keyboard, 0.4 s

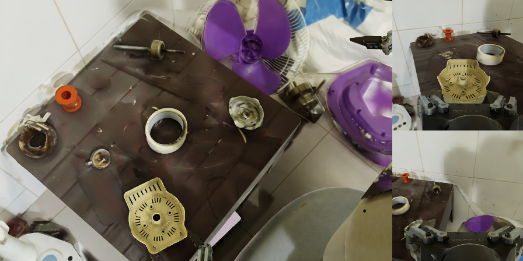R 301 700 497, -71 58 40, 49 -1 87, 103. L -55 891 125, -40 50 77, 89 0 46, 83. Camera 951, 0 93 37, 100 0 0

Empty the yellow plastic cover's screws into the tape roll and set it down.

L> a25 r10 w45 e14 x17
